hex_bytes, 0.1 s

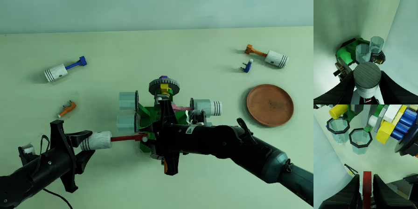R -30 648 237, -71 64 29, 10 50 -86, 23. L -170 649 219, 47 59 65, -9 -70 70, 40. Camera 855, -1 90 44, 100 1 0

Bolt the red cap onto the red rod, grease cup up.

800800800800800800CA8800800800800800800FFF
